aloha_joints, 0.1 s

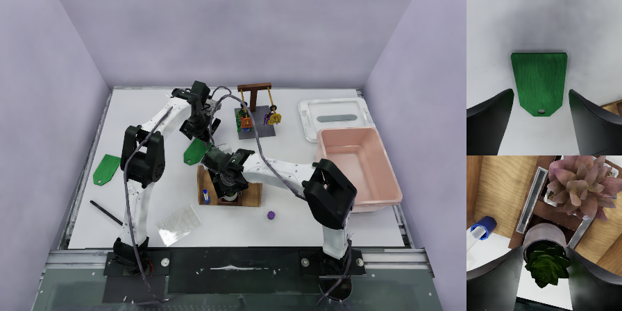R joints 57 109 80 -45 12 35, 226 17 59, 33 13 -94, 35 -94 0, 51. L joints -22 132 113 -56 3 8, 444 134 47, 23 -13 -96, -49 -87 0, 71. Camera -174 6 948, 52 0 -86, 0 -100 0
[-0.378, 2.295, 1.969, -0.981, 0.044, 0.140, 0.77, 0.998, 1.903, 1.400, -0.778, 0.208, 0.609, 0.55]

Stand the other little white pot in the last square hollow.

[-0.378, 2.295, 1.969, -0.981, 0.044, 0.140, 0.78, 0.992, 1.931, 1.393, -0.753, 0.202, 0.603, 0.11]
